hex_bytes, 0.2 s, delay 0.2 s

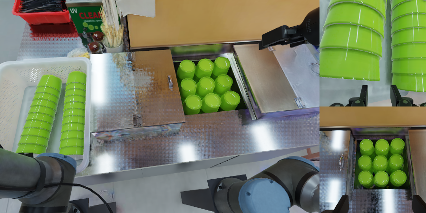R 334 347 362, -7 88 46, 99 0 14, 87. L -473 758 132, 48 80 36, 82 -55 13, 34. Camera 878, 6 90 44, 100 -6 0

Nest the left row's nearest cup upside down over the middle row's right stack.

8008008008008008000117FD7FB8A68008008009A6
